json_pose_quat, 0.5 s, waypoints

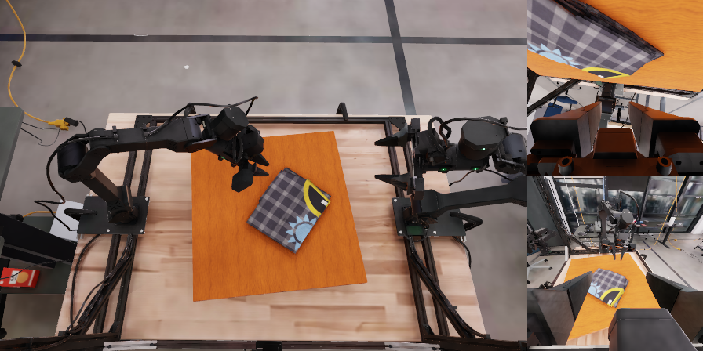R 25 -240 374, 12 94 -33, 99 -13 0, 80. L 75 19 218, -13 -75 -65, 99 -4 -16, 30. Camera -307 19 1024, 41 0 -91, 1 -100 0
{"right": {"position": [0.025, -0.240, 0.374], "rotation": [0.383, -0.611, -0.538, -0.437], "gripper": 0.080}, "left": {"position": [0.075, 0.019, 0.218], "rotation": [0.232, 0.630, 0.654, -0.348], "gripper": 0.030}}

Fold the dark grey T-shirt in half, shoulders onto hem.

{"left": {"position": [0.061, 0.090, 0.227], "rotation": [0.262, 0.612, 0.688, -0.288]}}
